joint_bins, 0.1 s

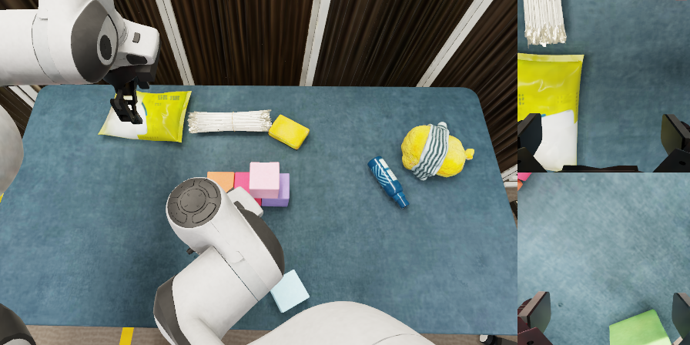R joints 27 -1 14 -143 0 142 45, 348 51 145, -1 -1 -100, -75 -66 1, 85. L joints -7 18 6 -99 -2 117 47, 645 237 261, 0 0 -100, -100 3 0, 85. Camera 225 -29 858, 39 1 -92, 0 -100 -1

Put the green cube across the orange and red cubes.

131 128 130 125 128 130 124 255 128 128 128 128 128 128 128 255
